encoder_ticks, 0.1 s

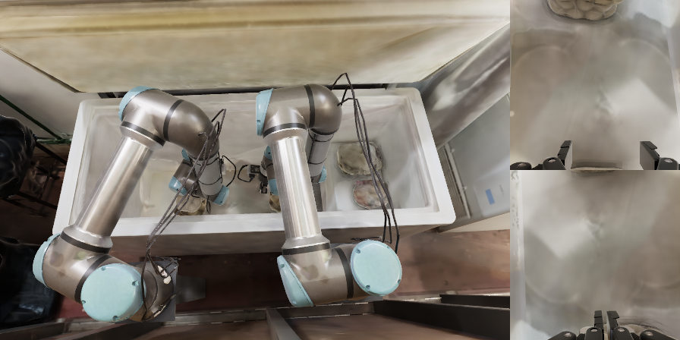R joints 96 -8 106 -180 -80 101, 412 -81 189, -15 17 -97, 98 -13 -18, 7. L joints 63 -9 106 -184 -103 -113, 436 129 206, -15 -17 -97, -98 12 13, 68. Camera -16 -27 1529, 36 -2 -93, -9 -100 -1
3141,1957,3256,1,1142,3200,7,2768,1944,3258,-50,877,764,68

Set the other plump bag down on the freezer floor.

3109,1950,3282,-15,1133,3165,7,2738,1943,3252,-47,876,730,68
